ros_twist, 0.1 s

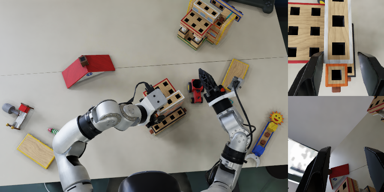R 386 -196 174, 93 36 2, 19 -45 -87, 45. L 285 -51 131, 25 -59 -76, -88 -47 7, 44. Camera 69 12 950, 31 -2 -95, -8 -100 0

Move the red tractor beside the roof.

right_twist: {linear: {x: 0.000, y: 0.000, z: 0.000}, angular: {x: 0.00, y: 0.00, z: 0.00}}
right_gripper: {position: 0.044}
left_twist: {linear: {x: 0.000, y: 0.000, z: 0.000}, angular: {x: -0.01, y: -0.04, z: -0.01}}
left_gripper: {position: 0.045}
